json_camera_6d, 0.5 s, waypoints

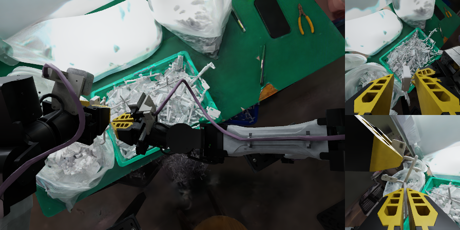R -134 22 529, -96 -23 14, 26 -71 66, 4. L -169 -15 481, 29 -35 89, 95 24 -21, 39. Camera 749, 0 -17 -99
{"right": {"position": [-0.134, 0.022, 0.529], "rotation": [0.052, -0.672, -0.739, 0.259, -0.706, 0.660], "gripper": 0.004}, "left": {"position": [-0.169, -0.015, 0.481], "rotation": [0.141, -0.905, -0.401, 0.948, 0.240, -0.209], "gripper": 0.039}}

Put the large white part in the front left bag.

{"right": {"position": [-0.134, 0.023, 0.528], "rotation": [0.044, -0.674, -0.738, 0.256, -0.706, 0.660], "gripper": 0.000}, "left": {"position": [-0.167, -0.016, 0.477], "rotation": [0.135, -0.898, -0.419, 0.947, 0.241, -0.213], "gripper": 0.040}}
